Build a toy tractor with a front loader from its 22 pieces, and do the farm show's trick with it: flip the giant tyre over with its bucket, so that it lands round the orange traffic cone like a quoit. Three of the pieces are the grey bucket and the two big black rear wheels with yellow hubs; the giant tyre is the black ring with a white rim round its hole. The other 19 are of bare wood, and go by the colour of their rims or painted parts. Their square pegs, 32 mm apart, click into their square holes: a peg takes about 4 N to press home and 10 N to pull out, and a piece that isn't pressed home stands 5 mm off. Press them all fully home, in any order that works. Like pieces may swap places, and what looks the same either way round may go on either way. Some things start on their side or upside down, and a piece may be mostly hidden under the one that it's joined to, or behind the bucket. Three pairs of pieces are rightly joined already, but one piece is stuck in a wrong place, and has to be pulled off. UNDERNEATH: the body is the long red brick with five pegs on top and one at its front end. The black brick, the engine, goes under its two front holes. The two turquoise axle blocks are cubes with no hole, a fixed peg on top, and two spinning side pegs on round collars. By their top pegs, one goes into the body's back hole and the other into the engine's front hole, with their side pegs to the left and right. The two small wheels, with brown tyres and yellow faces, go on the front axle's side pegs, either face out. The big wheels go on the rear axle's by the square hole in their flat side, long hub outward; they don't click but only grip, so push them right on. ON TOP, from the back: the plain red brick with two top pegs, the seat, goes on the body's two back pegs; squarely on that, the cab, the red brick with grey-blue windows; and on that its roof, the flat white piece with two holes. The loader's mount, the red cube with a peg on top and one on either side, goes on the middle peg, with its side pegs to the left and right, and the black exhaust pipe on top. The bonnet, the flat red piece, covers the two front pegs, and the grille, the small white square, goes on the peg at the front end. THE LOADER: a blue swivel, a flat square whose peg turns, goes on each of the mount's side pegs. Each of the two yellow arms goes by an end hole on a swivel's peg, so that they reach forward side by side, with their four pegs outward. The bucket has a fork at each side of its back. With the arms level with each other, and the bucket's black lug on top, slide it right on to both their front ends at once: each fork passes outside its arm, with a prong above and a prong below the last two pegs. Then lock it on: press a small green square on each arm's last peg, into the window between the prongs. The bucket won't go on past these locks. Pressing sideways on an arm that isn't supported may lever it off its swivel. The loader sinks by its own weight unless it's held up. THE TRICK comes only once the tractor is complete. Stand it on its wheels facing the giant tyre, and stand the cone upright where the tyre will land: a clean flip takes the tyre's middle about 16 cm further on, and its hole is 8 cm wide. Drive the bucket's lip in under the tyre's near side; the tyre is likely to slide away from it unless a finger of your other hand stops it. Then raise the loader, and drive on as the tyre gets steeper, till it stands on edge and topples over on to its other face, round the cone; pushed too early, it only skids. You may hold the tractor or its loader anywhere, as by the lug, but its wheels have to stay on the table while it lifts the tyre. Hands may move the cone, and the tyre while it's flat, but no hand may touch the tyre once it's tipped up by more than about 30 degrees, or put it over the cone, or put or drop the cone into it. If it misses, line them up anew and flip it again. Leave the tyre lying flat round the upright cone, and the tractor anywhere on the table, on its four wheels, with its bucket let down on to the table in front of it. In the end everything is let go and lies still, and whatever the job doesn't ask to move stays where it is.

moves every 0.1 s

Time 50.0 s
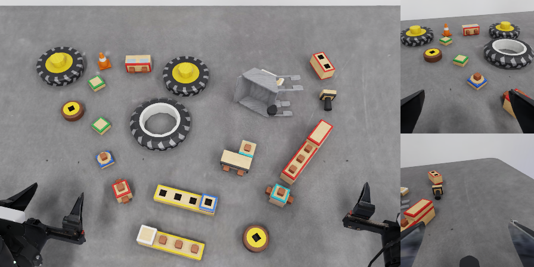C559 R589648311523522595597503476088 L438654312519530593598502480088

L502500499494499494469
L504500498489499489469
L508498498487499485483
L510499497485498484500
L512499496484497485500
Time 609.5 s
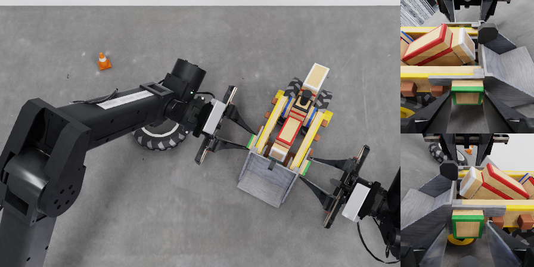C559 R555660328424524560542447574039 L531660342589541480459552425035

L500500500500499501506
hold
hold
L499500502
hold
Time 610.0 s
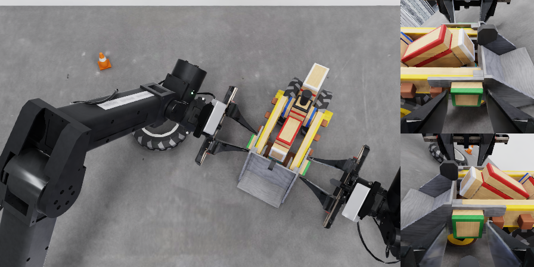C559 R555660328424524560542447574039 L531660341589541480459552425039

hold
hold
hold
R505499496 L493497501
R510498493 L486494503
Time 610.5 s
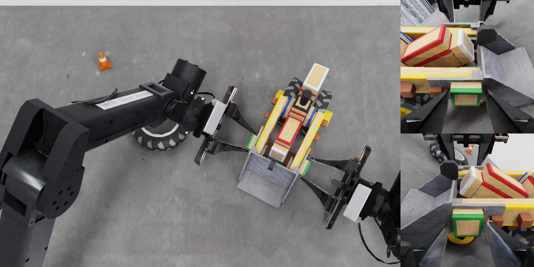C559 R556660327424524560542447574039 L530659341588542480458552425039

R512496490 L475491504501497506518
R511496488 L465490507502494511518
R507497491 L474493505502495510510
R506495493499499499500 L473498504501495512500
R507491493 L467500505501494515500
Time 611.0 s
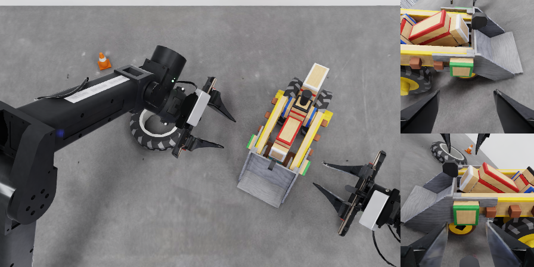C559 R561658323424525560542447574039 L519656343583554487457547423056

R505493494 L473497505502495512500
R503490493 L471497506503495513500
R504483494 L467500505502495517500
R503487496 L475499504502497512500
R500497497 L473500504502497513500
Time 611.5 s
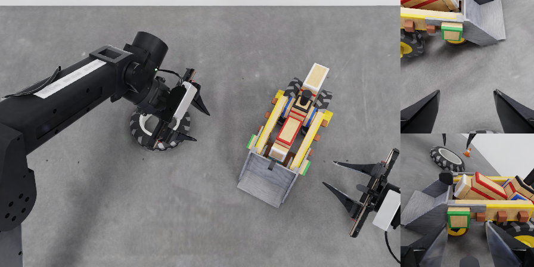C559 R563652321424525560541447574039 L504654347568573496454539421056

L468502504501496517500
L462502505501496521500
L461503505501497521500
L462506503501498522500
L463508503500498522500
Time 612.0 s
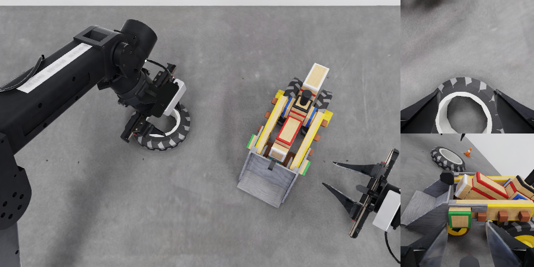C559 R563652321424525560541448574039 L489654349545589502448528419056

L465512503499499522500
L467514502498500521500
L478511500499501514500
L484512500499501512500
L487514501499501512500
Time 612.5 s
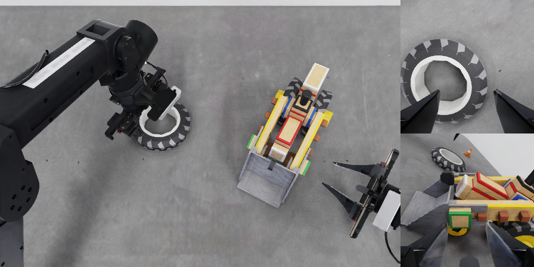C559 R563652321424525560541448574039 L476659351516599503444512418056

L487515500498501512500
L489512500498501509500
L493510500498501506500
L497510499498501504500
L498511499499501503500
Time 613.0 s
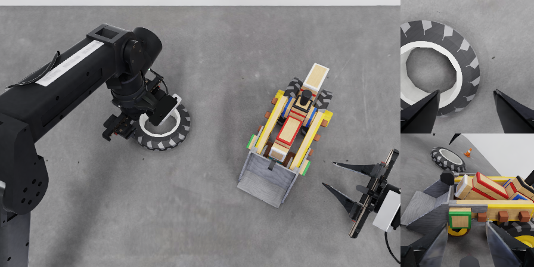C559 R563652321424525560541448574039 L472664352505600502443504418056

L499511499499501503500
L499511499499501503500
L499509499
L499507499
L500505500
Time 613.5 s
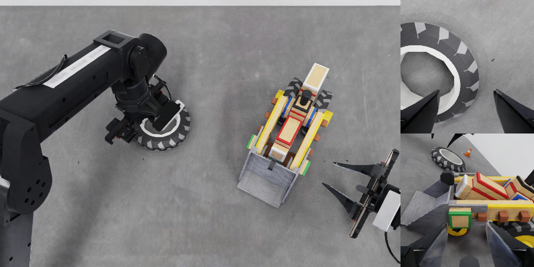C559 R563652321424525560541448574039 L472666351502600502441503419056

L500504500
L500503500
L500503500
L500503499
L500502499
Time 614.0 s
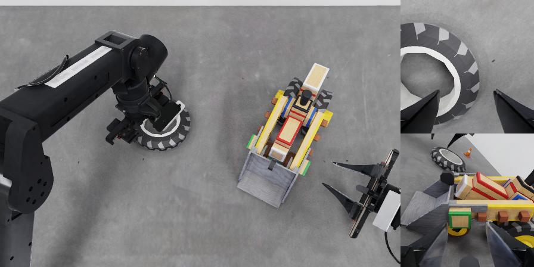C559 R563652321424525560541448574039 L472667351502600501441502419056

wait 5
L500508500
L500515500
L500514501
L501511502
L501509503
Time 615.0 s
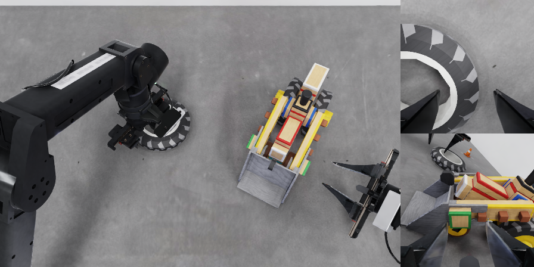C559 R563652321424525560541448574039 L472672351501600501441501419056

L501510502
L500509502
L500508502
L500508502
L500508502
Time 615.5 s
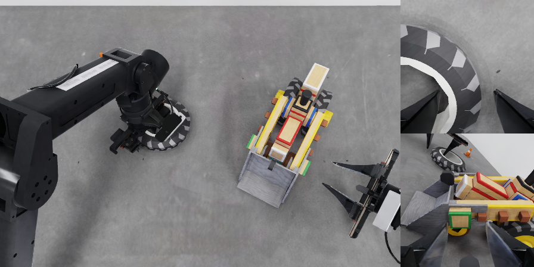C559 R563652321424525560541448574039 L472676351501600501441501419056

L500505502
L500502502500500501460
L500500501500500501460
L500500500500500500460
L500500500500500500471
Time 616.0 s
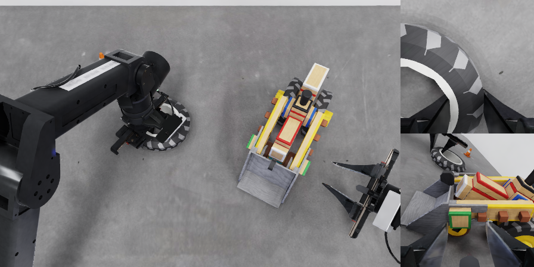C559 R563652321424525560541448574039 L472678351501600501441501419030

L500500500500500500471
L500499500500500500471
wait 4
L500493499
L500485499
L503474491500505500490
L506464485502509499490
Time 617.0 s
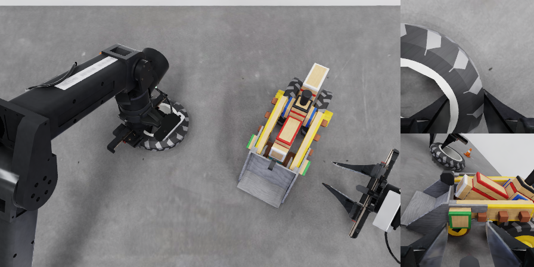C559 R563652321424525560541448574039 L472673349500600499439499421030

L509468476502512499490
L511479469501513499490
L510487468500513500490
L511491468501512499490
L512494468502512499490
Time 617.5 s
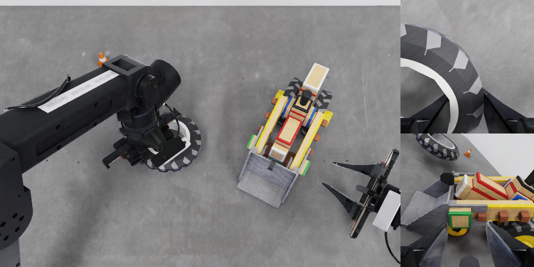C559 R563652321424525560541448574039 L477665332499600498424498435030

L513496469502512498490
L513501471503512498490
L512505473503512498490
L511507477502510498490
L509504486502507498490
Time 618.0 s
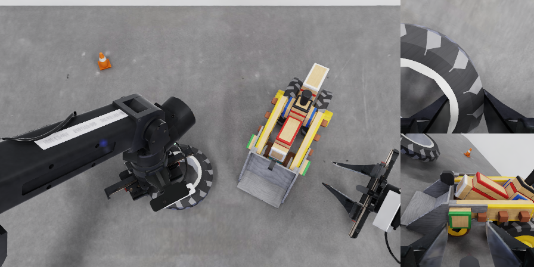C559 R563652321424525560541448574039 L481668316499600497413498451030

L507506493503506498490
L506509496503505498490
L505510497502504498490
L505507499502503498490
L504504500502503498490
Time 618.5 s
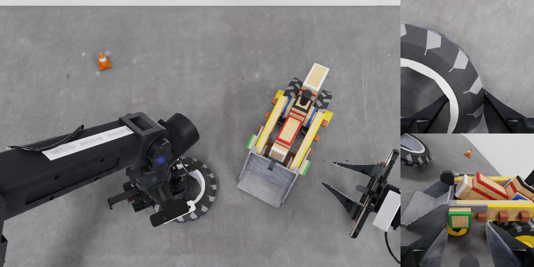C559 R563652321424525560541448574039 L482672313499600498410498457030

L503504502502502498490
L503505503
L503506503
L503507503
L503505503
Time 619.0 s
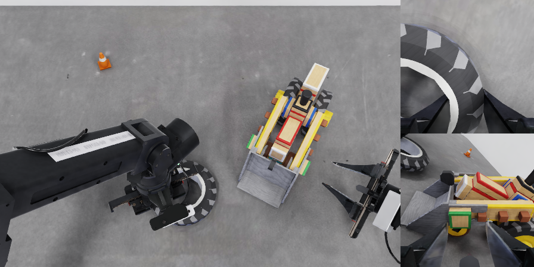C559 R563652321424525560541448574039 L482675313500600499409499458030

L503502503
L503500502
L502499502
L502499502
L502499503
L502499503
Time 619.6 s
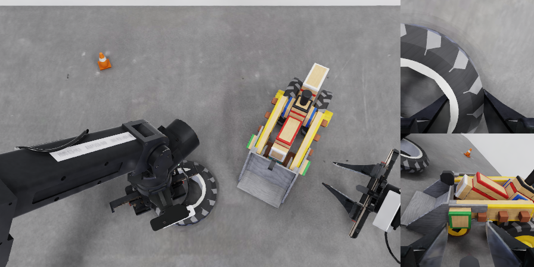C559 R563652321424525560541448574039 L483676313500600499409499458030

L502499502
L501499501
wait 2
L501501501
L501504501
L500506500
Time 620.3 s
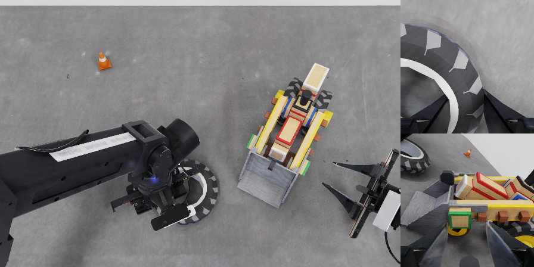C559 R563652321424525560541448574039 L483676314501600500409501458030

L500507500
L500505500
L500503500
hold
hold
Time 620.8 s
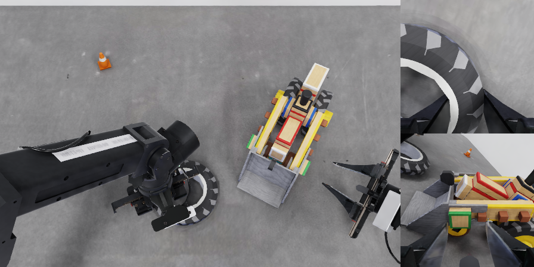C559 R563652321424525560541448574039 L483678314501600500409501458030

hold
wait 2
L500501499500500500522
L500500499500500500522
L499500499500500500517
hold
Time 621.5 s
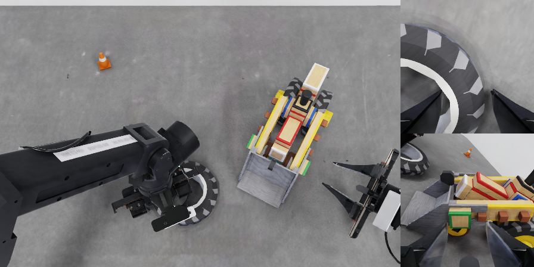C559 R563652321424525560541448574039 L483678314501600500409501458050

hold
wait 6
L500494500
L500487499
L500480499
L500477499
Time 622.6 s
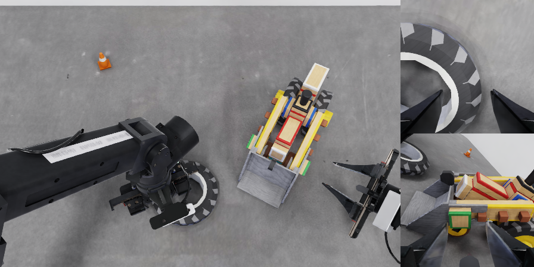C559 R563652321424525560541448574039 L483673314501600501409502458050

L508469502506498498507
L517462505512496496507
L527460511516493493500
L533463514517492492500
L538467517517491491500
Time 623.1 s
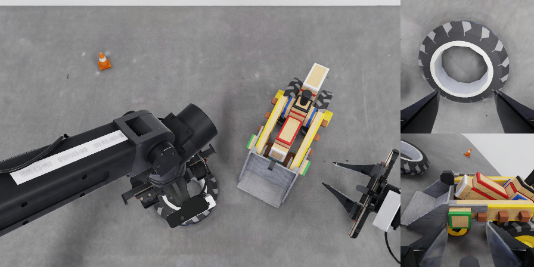C559 R563652321424525560541448574039 L494655317510597521413519455057

L542468520517490490500
L539473519515491490500
L534479518513492491500
L530482516511493491500
L531482516510493490500
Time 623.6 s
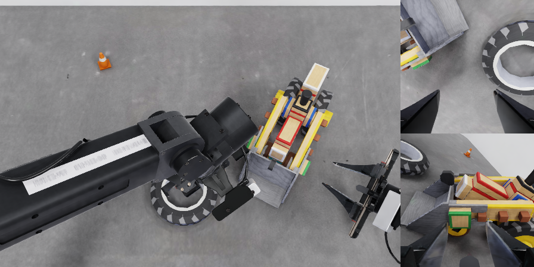C559 R563652321424525560541448574039 L511644323521589541422540453057

L533482517510493490500
L532483517510493490500
L532484517510493489500
L534483518510493488500
L532484517509494488500
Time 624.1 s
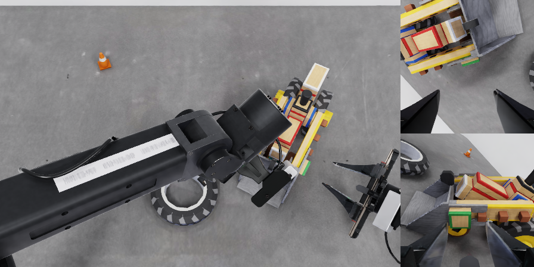C559 R563652321424525560541448574039 L525637330529578555434558453057

L532484518509494487500
L534484519509493486500
L530486517508493488500
L530488518508493487500
L530489519508494486500
